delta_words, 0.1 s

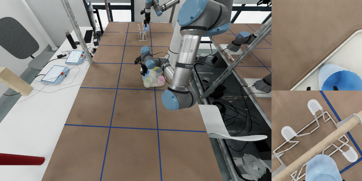R 161 741 1715, 0 100 0, 58 0 81, 62. L 92 829 805, 5 99 9, 53 -10 84, 42. Camera 914, -1 82 58, 100 1 0

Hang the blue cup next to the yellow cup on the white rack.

R left 1 down 20 away 1 tipaway 0 close 23 L left 1 down 9 near 1 tipaway 0 close 3
